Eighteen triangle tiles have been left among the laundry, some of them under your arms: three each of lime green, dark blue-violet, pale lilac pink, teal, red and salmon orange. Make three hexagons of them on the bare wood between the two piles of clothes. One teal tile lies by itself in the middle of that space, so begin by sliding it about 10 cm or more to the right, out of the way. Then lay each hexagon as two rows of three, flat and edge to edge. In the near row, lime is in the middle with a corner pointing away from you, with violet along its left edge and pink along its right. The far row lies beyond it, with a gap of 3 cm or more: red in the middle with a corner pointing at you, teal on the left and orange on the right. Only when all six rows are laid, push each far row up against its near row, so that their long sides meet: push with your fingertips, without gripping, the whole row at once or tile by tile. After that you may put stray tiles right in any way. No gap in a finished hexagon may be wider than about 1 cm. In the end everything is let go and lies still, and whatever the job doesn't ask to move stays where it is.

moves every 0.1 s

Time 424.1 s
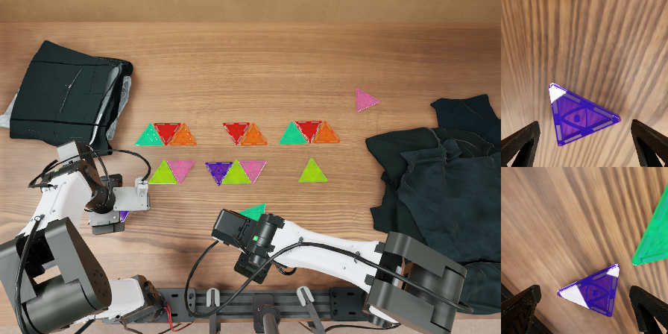C571 R505719275496600502545500589085 L419722299499600500516500401085

R517516494497500494500 L503507499
R517515494497500493500 L503506499
R516514494497500494500 L503506499
R516514494497500494500 L503506499
R513512495497500495500 L503504499
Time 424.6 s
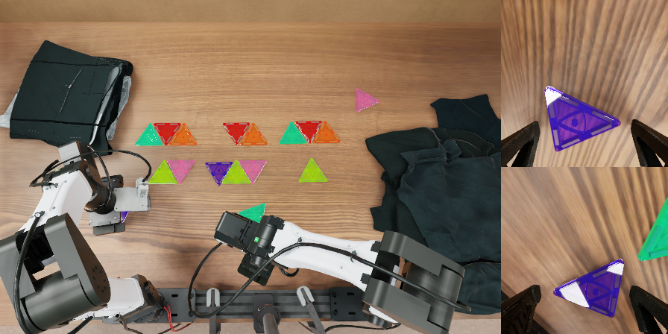C571 R508722273499600500545500589085 L419723299500600499516499401085

R507507497498500497500 L502502500
R503503498 L502501500
R501501499
hold
hold
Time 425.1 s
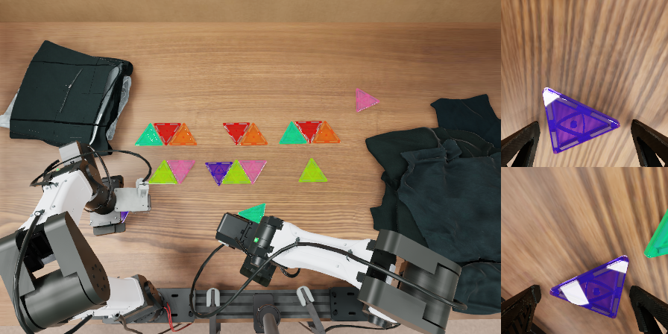C571 R509723273501600499545500589085 L419723299500600498516498401085

hold
R501500499500500500471 L501500501500500500471
R500500500500500500471 L501500501500501500471
R500500500500500500486 L500500501500501500487
R500500500500500500494 L501500501500501500495
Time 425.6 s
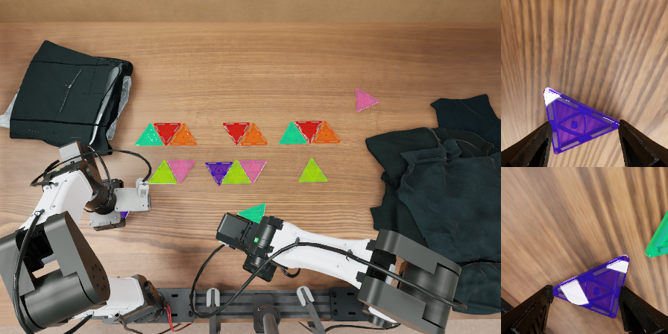C571 R509723273501600499545500589062 L419723299500600498517498401062

R500500500500500500495 L501500501500501500495
R500500500500500500495 L501500501500501500495
R500500500500500500505 L500500500500501500505
hold
R497490501501500501500 L499490503501500500500
R494479503 L498481505502500501500
R499470512501495502500 L500471510502502501500
R498462523501491504500 L501463517504503501500
R499466538502489506500 L501467525506503502500
R499475545503487507500 L503475528506502502500
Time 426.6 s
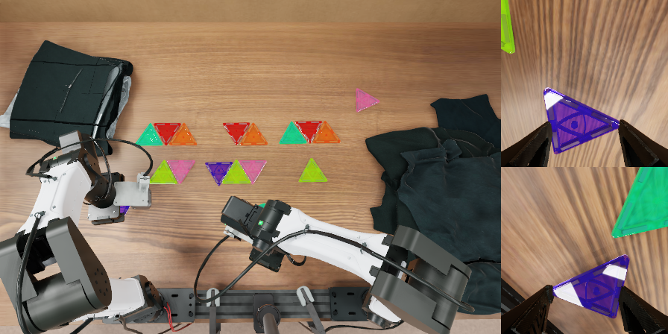C571 R513717279505600497540501591062 L421716301501600496512495401062

R502483547503486506500 L505482528505501502500
R500486533502488504500 L503487521503500501500
R501489534502488503500 L503492520
R503491537501488502500 L504493521502499500500
R507492545501488502500 L505493525502500501500
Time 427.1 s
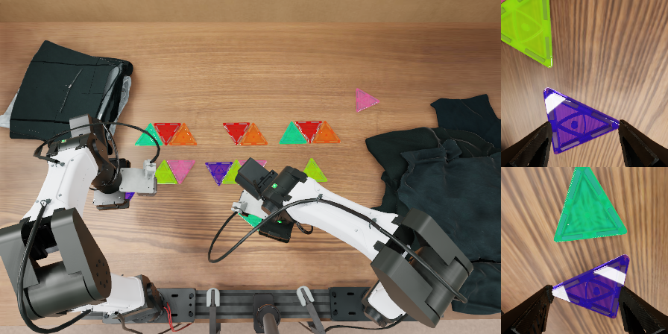C571 R517715293502600498530501595062 L424714308500600497509497400062

R503492534502490502500 L503493520
R503492534502489502500 L503493520502500500500
R504492538502488502500 L504492521
R507491547502488502500 L506492525502500500500
R505492536502490502500 L504493520
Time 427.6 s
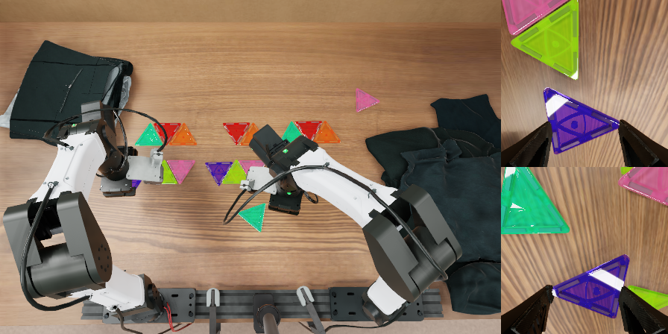C571 R521715308502600498519501598062 L427714315500600497506497400062

R505494535502489502500 L504496520502500500500
R505496536502488501500 L504499520
R506497539501489501500 L505500522502501500500
R504496530501491501500 L503499518
R502499523502490501500 L501501516503500501500
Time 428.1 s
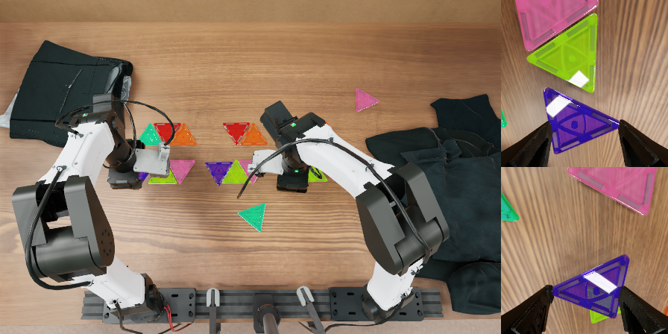C571 R524716319502600498508502600062 L430716320500600495504495400062

R501502519502491501500 L500504515504500501500
R501505519502491501500 L500505514503500501500
R500504519503493502500 L499505511
R498500518503494502500 L499503509501500500500
R497499515503496502500 L498502508
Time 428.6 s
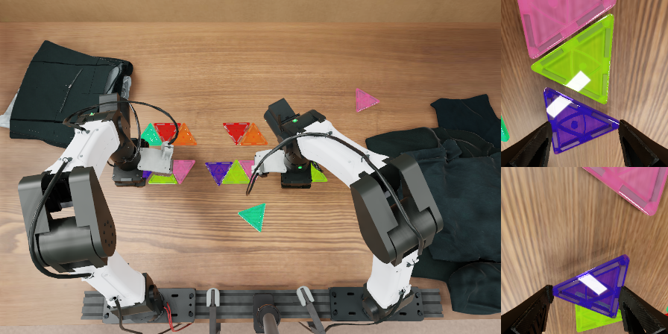C571 R526720321502600497499503600062 L431720322500600496502496400062

R496500513503498502500 L498502508
R497502512503500502500 L498503508
R498503510 L498505505
R499503507 L498505503
R499502505 L499503501
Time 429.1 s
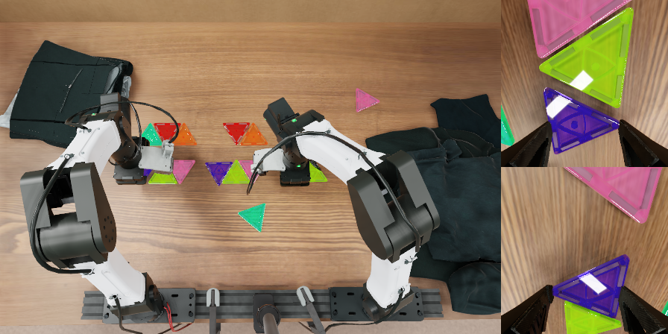C571 R525722323501600499497501600062 L430722324500600498502498400062

R500501504 L499502499
R500500503
R500500503
R500500503
R500500503
R500500503
R500499503
R500499503
R499498503
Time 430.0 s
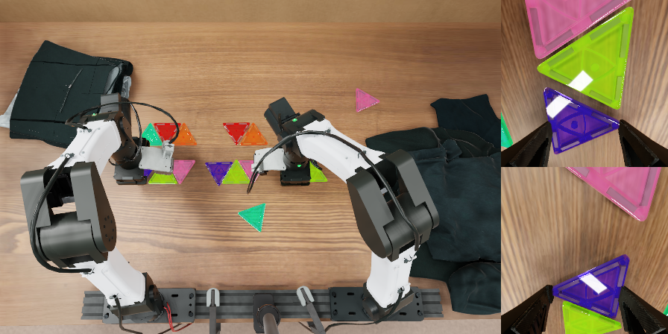C571 R525723324501600499497501600062 L430722324500600498502498400062

R499498502
R498498502
R498498502
R498498502
R498498502
R498498502
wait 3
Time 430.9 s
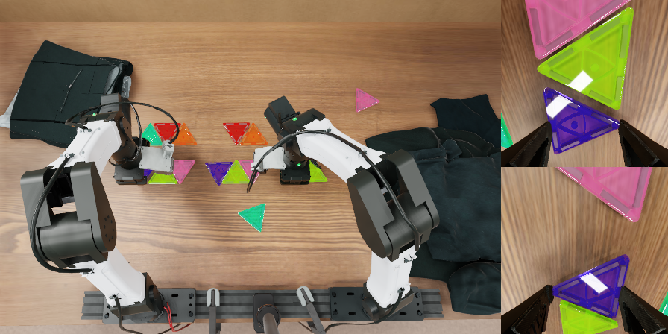C571 R525722325501600499497501600062 L430722324500600498502498400062

hold
R503500500 L502500500
R505500502 L504500500
R508500503 L504500501
R508500503 L504500501
R507500502 L505500502
R507500502 L506499502
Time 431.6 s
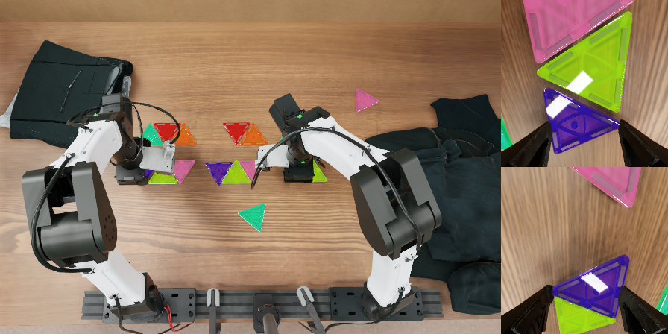C571 R527722326501600499498501600062 L431723324500600498502498400062

R505500501 L505499502
R503500500 L503499501
L502499501
L501499501
L502499501
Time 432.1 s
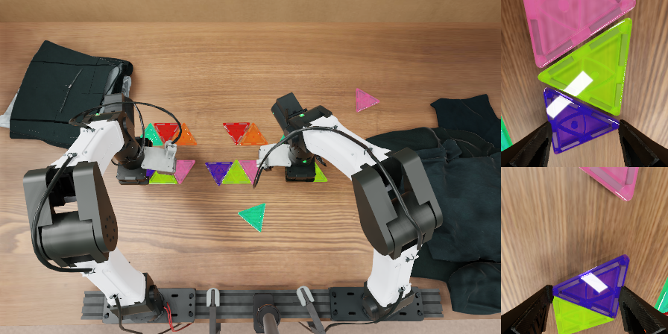C571 R528722326501600499498501600062 L432723324500600497502497400062

L501499501
L501499501
hold
hold
hold
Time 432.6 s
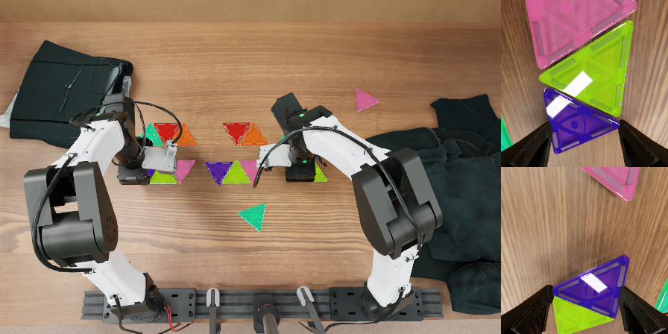C571 R528722326501600499497501600062 L432723324500600497503497400062

hold
hold
R501500499500500500524 L500499501500501500524
R501500499500500500524 L500499501500501500524
R501500499500500500513 L500499502501500500513
L500499502
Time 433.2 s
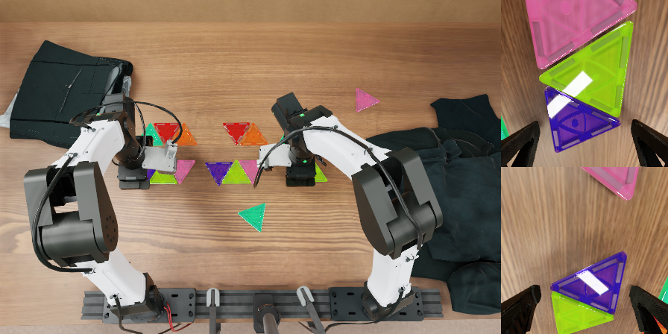C571 R528722326501600499497501600085 L432723324500600497503497400085

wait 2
R499497502501500500500 L500496505502500500500
R497493506503500501500 L499493508503500501500
R497487506 L499485508503500501500
R497481506 L499476507503500501500
R504474509502504501500 L507467501502505500500
R510468514502507502500 L515461496502509500500
R509470518504508503500 L515464499504510500500
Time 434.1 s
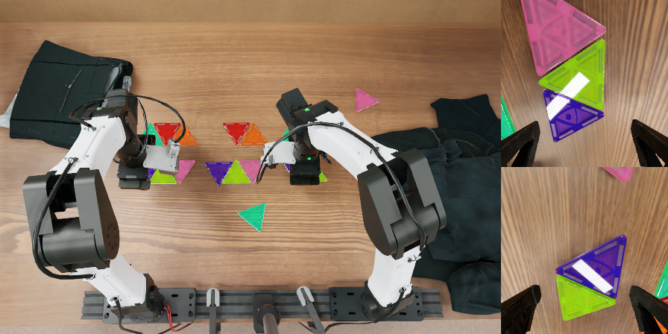C571 R531719326502600496500504600085 L435717322500600494499494400085

R512476525505509503500 L522474499505510500500
R515482529504509503500 L530484495504510500500
R521485533504510503500 L538488489503511500500
R514491525503507502500 L526492488502507500500
R515497522501506502500 L525496486501506500500
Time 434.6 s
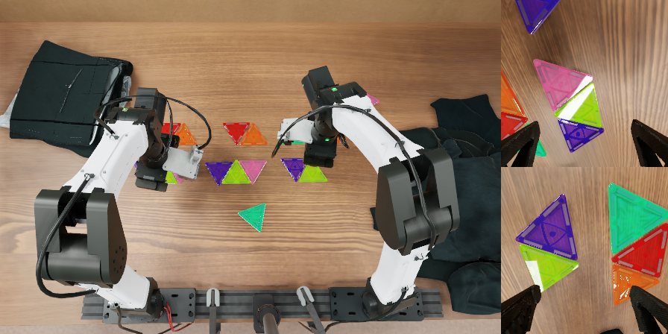C571 R539713336498600502514498599085 L449711320500600498482498402085

R516501523499506502500 L528498484501506500500
R523501530500507502500 L536499482501508501500
R516501523500505501500 L525497487501504500500
R515500522500505501500 L524498489502504500500
R516500524500505502500 L527500487502505500500
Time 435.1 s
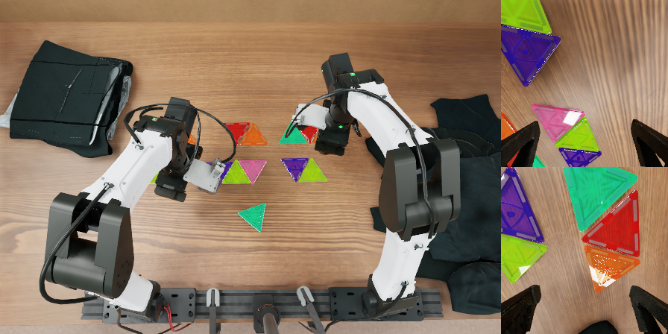C571 R548713345496600503523498597085 L461712315499600497471497404085

R522500531500507502500 L535501483502507500500
R517501522500506501500 L524499488502504500500
R516502522500505501500 L523499489502503500500
R516501524500506502500 L528500488502505500500
R522501531500508503500 L535502484502507500500
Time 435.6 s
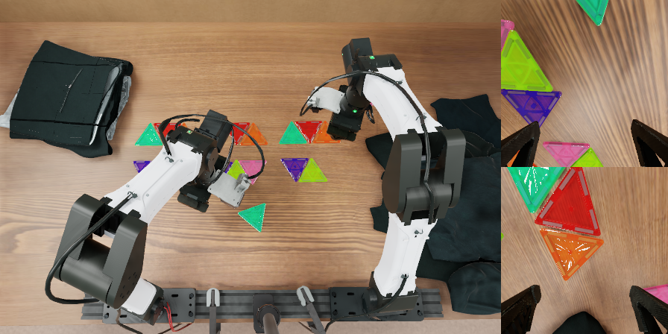C571 R557712354494600504532498595085 L475713310499600498459498409085

R518502523500506502500 L523502488501504500500
R517502523500506502500 L522501488500503501500
R516501524500506502500 L526501487500505501500
R521501530500507502500 L535501485500507501500
R517503522500506502500 L525501492500504500500
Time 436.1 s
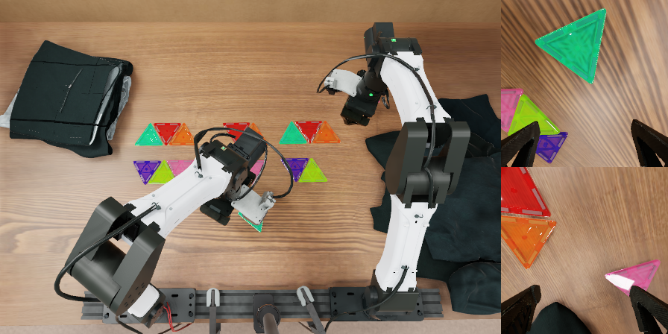C571 R566712364493600505541499591085 L488714303499600498449498414085

R515504520500506502500 L524499497501503500500
R512503518500506502500 L524497497501504500500
R512502520500507502500 L525497497502505500500
R512503517500507502500 L521498496501504500500
R510504515500506502500 L516498498501502500500
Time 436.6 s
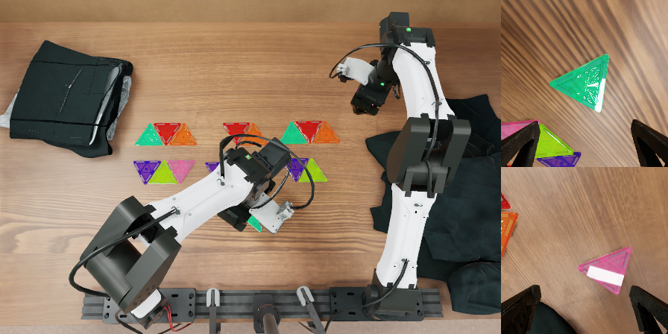C571 R572712370491599506547499588085 L498714300499600499442499418085

R507506511499506502500 L512500500501503500500
R504508509499506502500 L510502500501503500500
R503510508499507502500 L508503501501504500500
R503510507499507502500 L508504501501504500500
R503510506499507502500 L509504502501505500500
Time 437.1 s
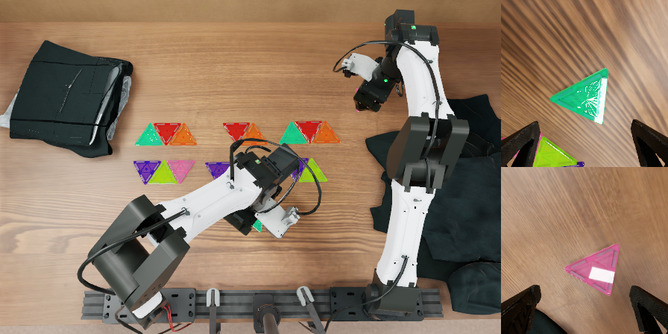C571 R575714373490599507552499586085 L500715298498600498439497421085

R503509506499507502500 L509504502501506500500
R502508506499506501500 L508502503501505500500
R501506505499504501500 L506500505502504499500
R500505503499503501500 L505498506502503499500
R499505502 L504498505502502499500
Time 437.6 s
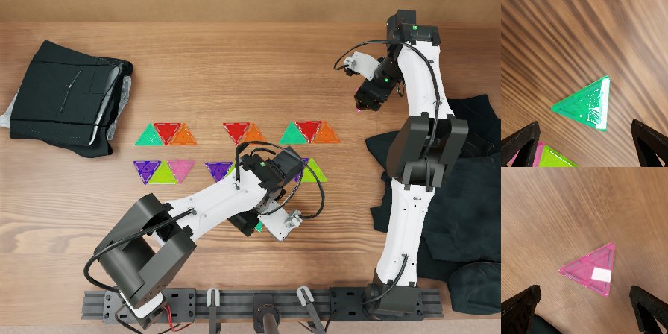C571 R575715374489599507554500584085 L502717298498600498437497423085

R499505502 L503498505
R499505502 L503498505
R499504502 L502498504
R500503501 L501499503
hold
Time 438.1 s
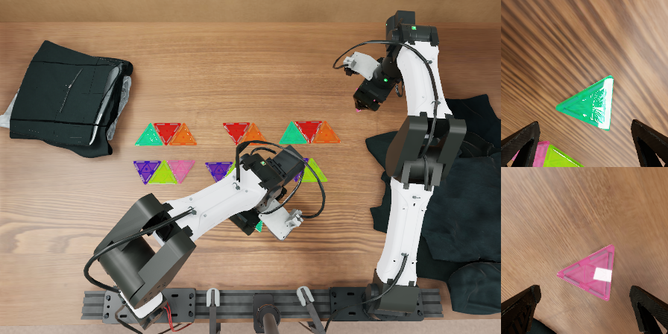C571 R575716375489599506556501583085 L503716298499600499435498424085

hold
hold
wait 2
R500506499 L500506501
R501511498 L500511501500498500500
R501515496 L499513499
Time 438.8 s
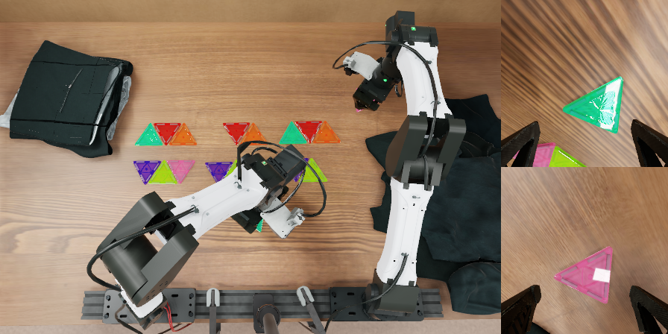C571 R575717375489599507556501583085 L504718300500600501435501424085

R501515494 L496513496498497502500
R501511495 L494513494498497502500
R500509496 L493514493498497502500
R500509496 L492515492498497503500
R500509496 L491516491497497503500
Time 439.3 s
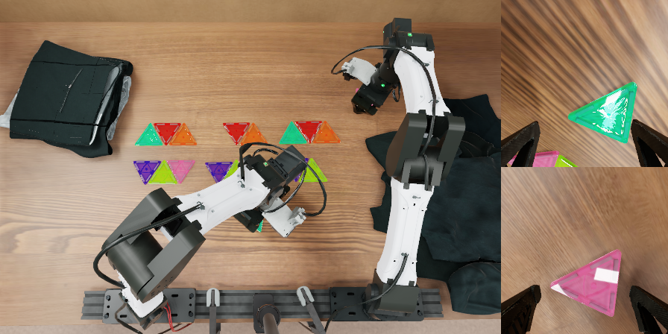C571 R576721375489599506557501582085 L505720301502600502435502424085

R500508496 L491514491497497503500
R500505496 L491510491497498503500
R500502497 L491508491497498503500
R500501497 L491507491497498503500
R500501497 L491507491497498503500
R500501497 L491507492498498503500
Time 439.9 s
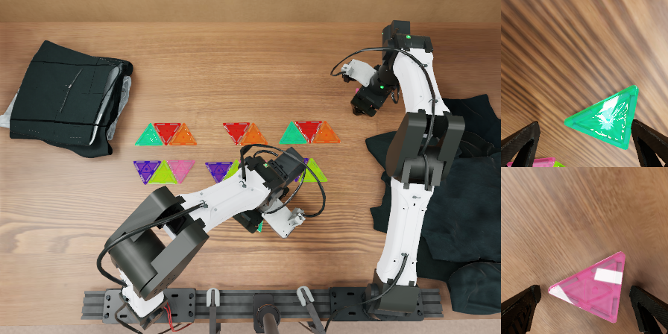C571 R576723375489599506557501582085 L505722301501600501436501423085

R500501497 L493506492498498502500
R500501497 L493506493498498502500
R500500497 L493506493498499502500
R500500497 L493506493498499502500
R500500497 L493506493498499502500
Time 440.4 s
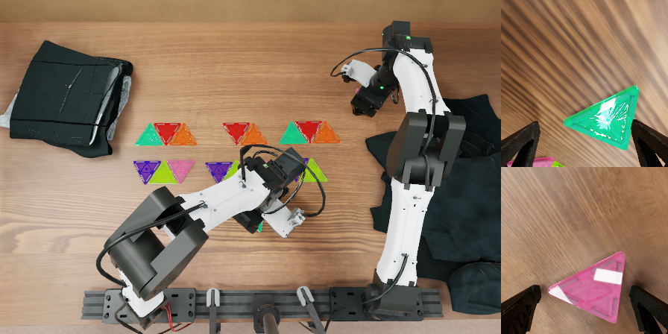C571 R576723374489599507557501582085 L505722301501600501437502423085

R500500497 L493501492497499502500
L493497491497498502500
L494500492498498502500
L495504494
L499503498
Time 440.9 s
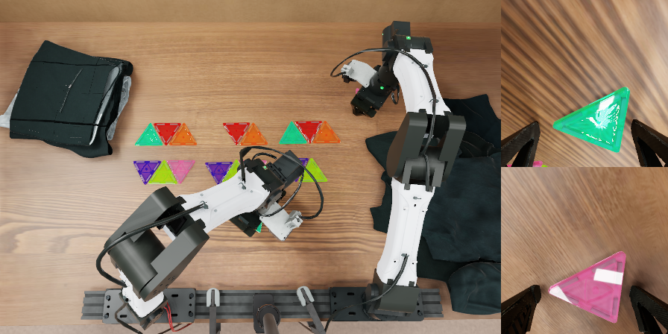C571 R576723374489599507556501583085 L503723299498600499438498422085

hold
hold
hold
hold
R500500499500500500471 L501500500500500499471
R500500499500500500471 L501500500500500499471
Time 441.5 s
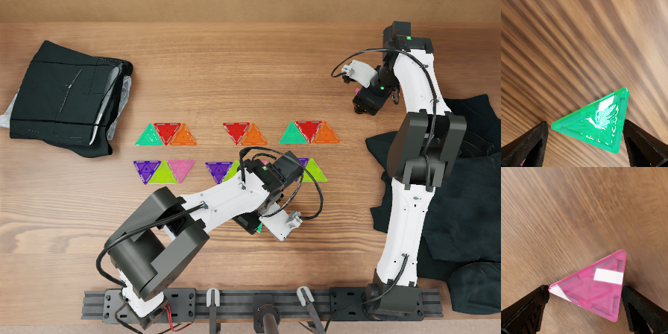C571 R576723374489599507557501582066 L503724299498600499438498422066

R499500500500500500486 L501500500500500499487
R498500501500500500495 L501500499500500500495
R498500501500500500495 L500500499500500500495
R498500501500500500495 L500500499500500500495
R499500501500500500505 L500500499500500500505
hold
R499480505503500500500 L503489502501500499500
R499460509505500500500 L505478504502500498500
R496450504505495499500 L501471511501495498500
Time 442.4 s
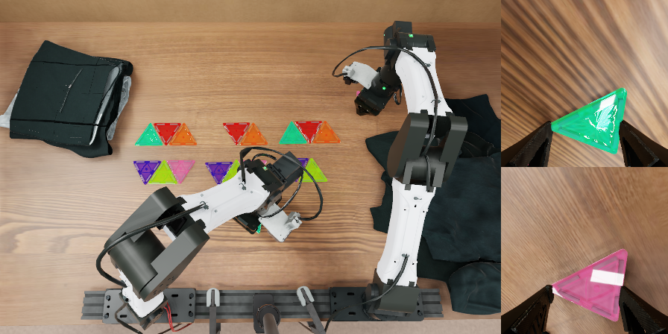C571 R576721371488599502557505582062 L502723298497600498438497422062

R493445502507491499500 L498464519502490497500
R493455496505490499500 L501465523504490496500
R490460493508488499500 L495471534505488495500
R485466489510487499500 L491477542505487495500
R480472481509486500500 L486481547504487496500
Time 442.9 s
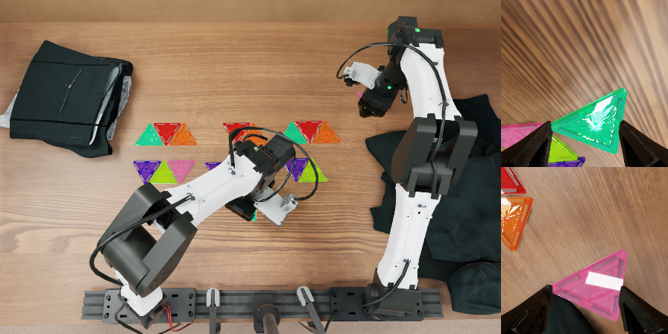C571 R573711363488599499548507587062 L497716305496600497450495414062

R479480478507486500500 L485485548504487497500
R479485476506486500500 L484491546502488498500
R481488476506486500500 L482494544501489499500
R480488476506486500500 L482493545502490499500
R480487477507486500500 L482492547502490498500
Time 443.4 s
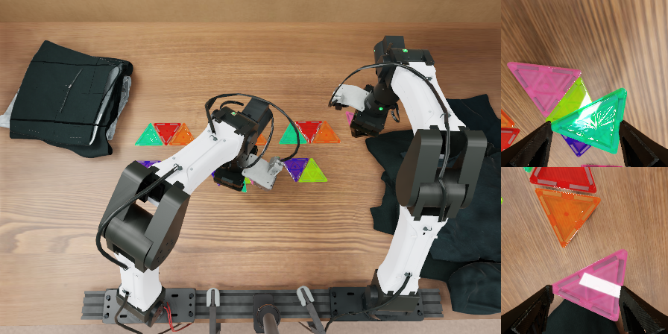C571 R566710350488599497534507594062 L490715322498600497466496406062

R480487478507486500500 L482492546502490498500
R480489477507486501500 L480492546502490499500
R481491477507486501500 L480493546502490499500
R481493477506487501500 L481493546503490499500
R480498477506486501500 L479495546503488499500
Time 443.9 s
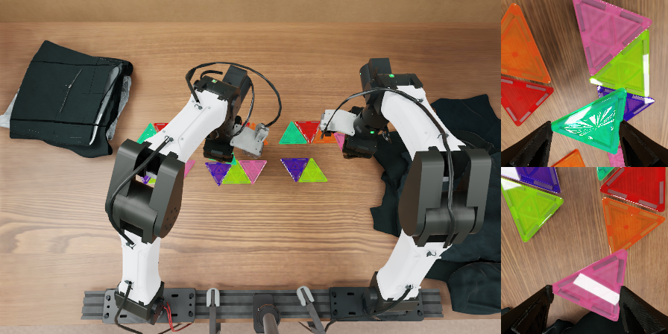C571 R559711336488599496519506598062 L482715338498600497481496402062

R480502478506486501500 L479497544502488499500
R482504481506487501500 L481499539502488499500
R487507488506488502500 L485503531502489499500
R490508495506489502500 L490505522502489500500
R492508498505489502500 L492505518502490500500
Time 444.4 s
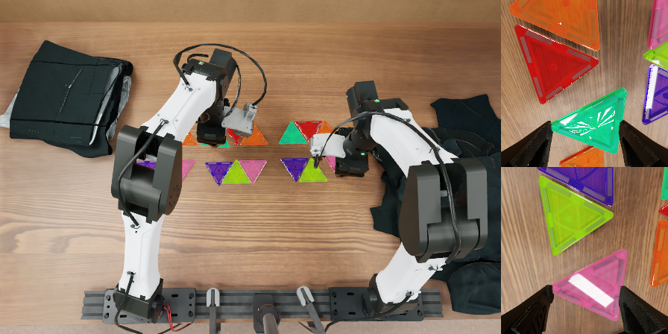C571 R554717327488599495506506600062 L477718348498600496494496400062

R492506500505490501500 L493503517502491500500
R493504502505491501500 L492501517503492499500
R494504504505494501500 L493501515503494499500
R496503506505496501500 L494502513503496499500
R496504506504497501500 L496504511503497500500
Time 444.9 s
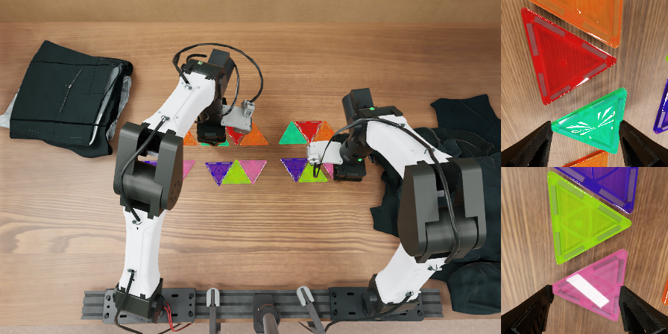C571 R553721326487599496500504600062 L476721350499600496501496400062

R496504506504497501500 L496505509
R496506505503497501500 L495507506
R496504505503497501500 L494506504
R496503504502498501500 L494505502
R496502504502498501500 L494503502
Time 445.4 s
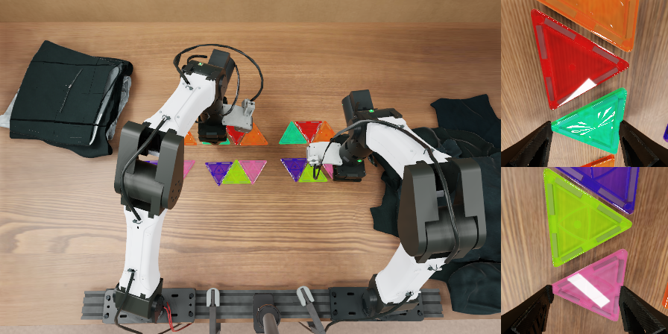C571 R553722326487599497499503600062 L476722351499600498501498400062

R496502504502498501500 L494503502
R497502505502498501500 L494502502
R496502505502498501500 L494502502
R497502503 L495501502
R498502502 L497500502
hold
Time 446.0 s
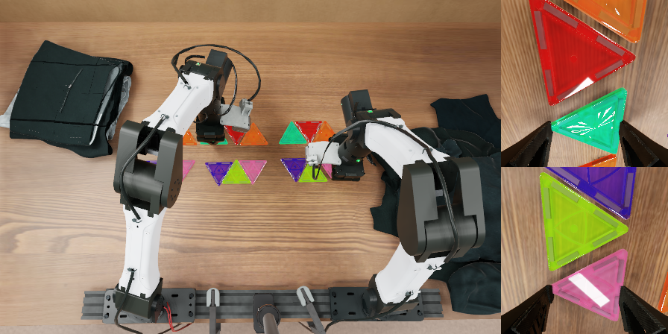C571 R552722327486599498497501600062 L474723352498600498503498400062

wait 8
L501499501
hold
hold
hold
hold
hold
hold
hold
R498499500 L504499500
R497499500 L507499500500501499500
R496499500 L509499499
R497499500 L509500498499502500500
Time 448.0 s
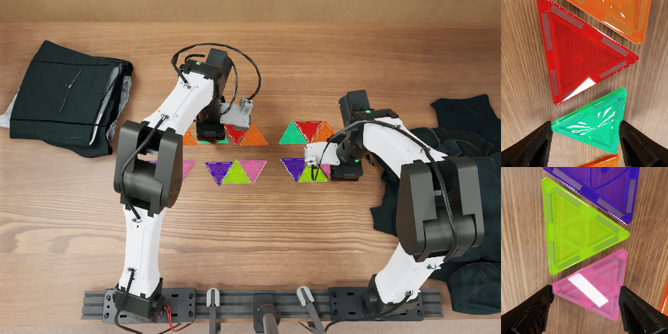C571 R551722327486599498496501600062 L475722353499600499503499400062

R497499500 L510501496
R497499500 L513501495
R498499500 L510501494
L507501495
L504501496
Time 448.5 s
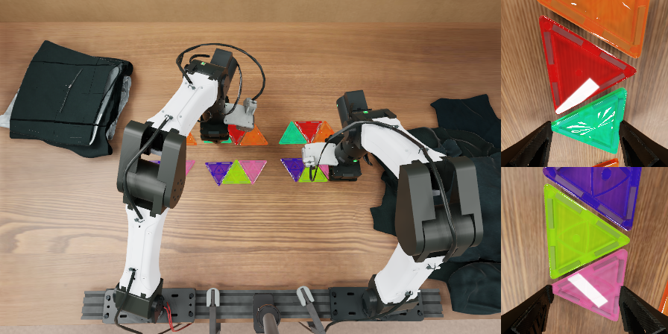C571 R550722327486599498495501600062 L477723353499600499502499400062

L504501496
L504501496
L504501497
L503501498
hold
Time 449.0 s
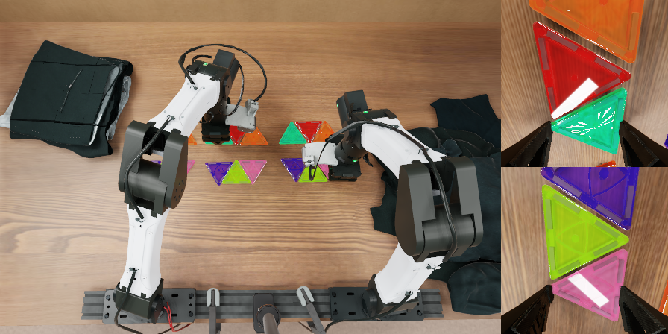C571 R550722327486599498497501600062 L478723352498600498501498400062

hold
hold
R500499500501500500524 L500500499500500499524
R500499500501500500524 L500500499500500499524
R500499499500500500513 L500500499500500499513
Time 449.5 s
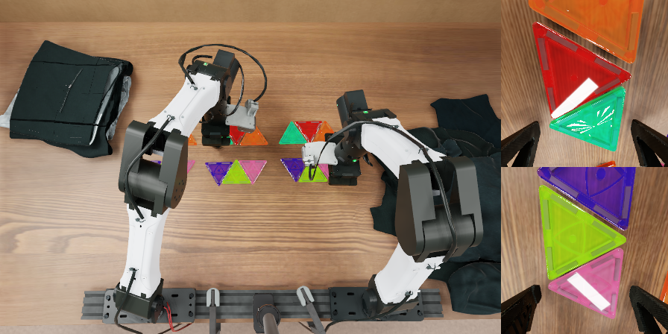C571 R550722327486599499497501600085 L478723352498600498501498400084

R500499498
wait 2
R499496502501500500500 L501495502501500499500
R499493506503500500500 L502489506503500499500
R499487506 L502483507504500499500
R500482505 L502477507504500499500
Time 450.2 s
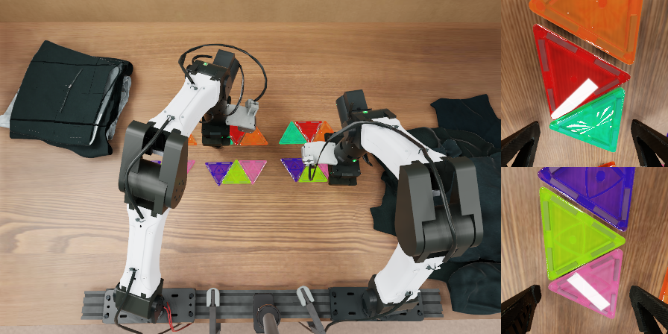C571 R550722327486599499497501600085 L478722352499600497501497400085

R500474514502500498500 L500477505502500499500
R501468523500500496500 L499478505501499500500
R500473541503500495500 L499479510
R502486549503500494500 L499481514503499499500
R504499547499500493500 L499484515503499499500
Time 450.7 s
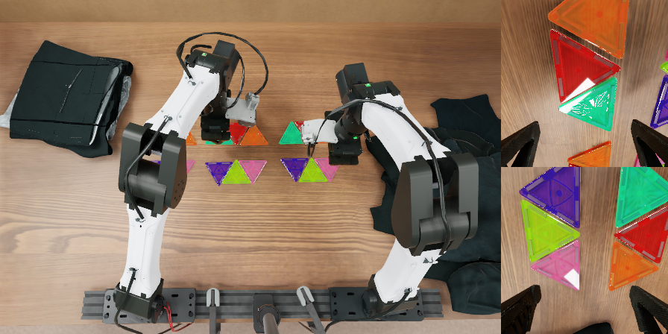C571 R549711338489599500497500600085 L478715353499600497502497400085

R505503534498500494500 L498492511
R505502534500500494500 L497496510
R505500532500500495500 L495497509
R505501533501500495500 L495496510
R505504527500500495500 L495495510
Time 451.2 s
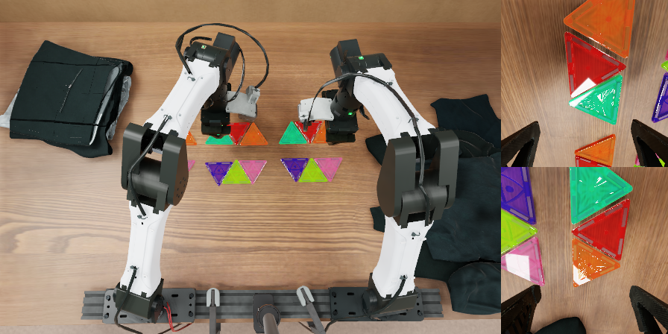C571 R549711350493600499497501600085 L479713355499600497502497400085

R505504522500500495500 L495496509
R505504517500500496500 L495498508
R505504515500500496500 L495499507
R505503513499500496500 L495499507
R505503513499500495500 L495499506
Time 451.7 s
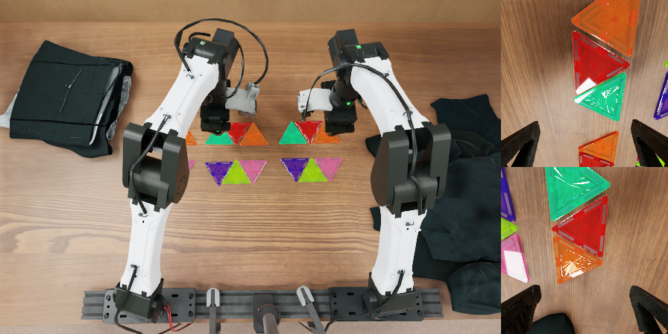C571 R549710355495600499497501600085 L478712356499600498503498400085

R505504513499500495500 L496499506
R504504513500500495500 L495499506
R504505512500500495500 L496499506
R504505508499500496500 L495500506
R504505506499500497500 L495500505
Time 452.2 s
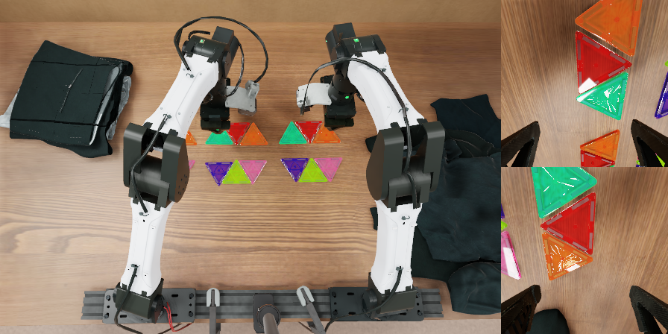C571 R550710358498600499497501600085 L478711357499600498503498400085

R504506505 L495500504
R504506504 L496500504
R504506504 L496501504
R504506504 L496501504
R504506502 L497501502
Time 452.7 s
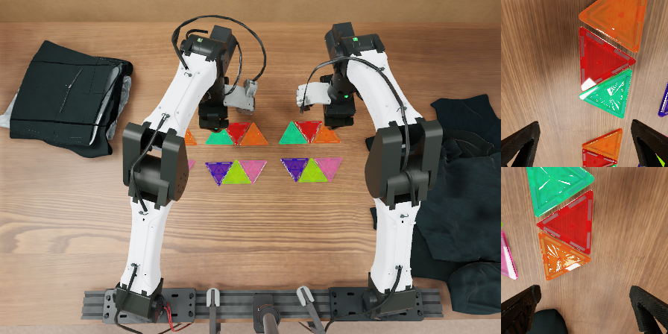C571 R550711359499600499497501600085 L477711358499600498503498400085

R503503501
R502500501
hold
hold
hold
